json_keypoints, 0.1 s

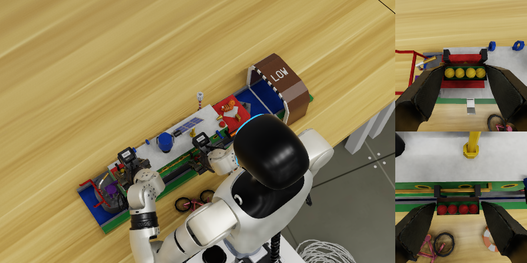R 239 -24 84, 58 -4 -82, -4 -100 2, 63. L 314 161 132, 70 -4 -72, -5 -100 1, 53. Camera -308 417 1554, 37 -29 -88, -62 -79 0
{"right": {"points": [169.6, -19.1, 181.4, 240.8, 17.7, 83.0, 237.2, -65.0, 84.3]}, "left": {"points": [230.0, 165.5, 217.7, 311.7, 123.9, 132.0, 315.6, 197.3, 131.6]}}

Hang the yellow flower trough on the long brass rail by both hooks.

{"right": {"points": [164.2, -19.3, 189.6, 235.5, 17.3, 91.4, 231.9, -64.4, 92.3]}, "left": {"points": [230.0, 165.8, 217.6, 311.8, 128.4, 131.8, 315.2, 193.4, 131.4]}}
